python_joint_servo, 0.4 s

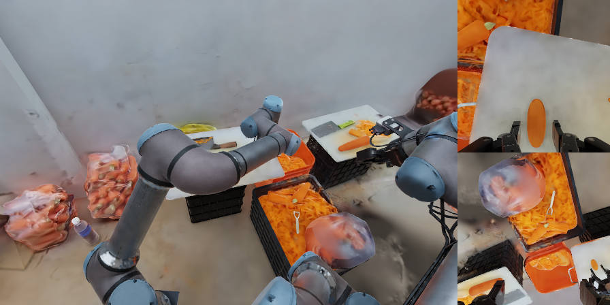R joints 44 -127 112 -94 -69 -40, 374 -362 786, 47 3 -88, 1 100 4, 88. L joints 50 -49 68 -110 -87 -67, 670 -74 478, 6 3 -100, -46 89 0, 41. Camera -112 73 1326, 67 1 -74, 5 -100 3
right.servo_j([0.775, -2.210, 1.947, -1.634, -1.211, -0.706])
right.gripper.move(0.088)
left.servo_j([0.865, -0.858, 1.189, -1.921, -1.516, -1.178])
left.gripper.move(0.041)

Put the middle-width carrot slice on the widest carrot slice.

left.servo_j([0.866, -0.838, 1.211, -1.963, -1.516, -1.177])
left.gripper.move(0.035)
